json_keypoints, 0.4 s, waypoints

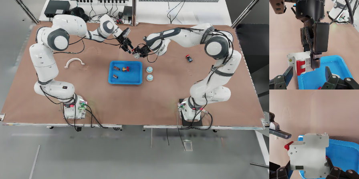R 427 -19 165, -1 70 -71, 1 -71 -70, 65. L 450 24 206, -37 -65 -66, -93 26 27, 65. Camera -313 -11 1170, 37 0 -93, 2 -100 1
{"right": {"points": [428.0, -103.8, 249.7, 426.1, 10.9, 194.5, 427.3, -49.3, 134.7]}, "left": {"points": [495.4, 101.7, 285.0, 411.0, 34.4, 217.4, 490.0, 12.7, 194.0]}}

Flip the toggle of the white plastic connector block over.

{"right": {"points": [427.9, -103.7, 249.5, 426.3, -3.2, 180.3, 426.9, -34.8, 148.8]}, "left": {"points": [493.3, 97.1, 282.0, 409.7, 28.7, 214.6, 489.2, 7.4, 191.7]}}
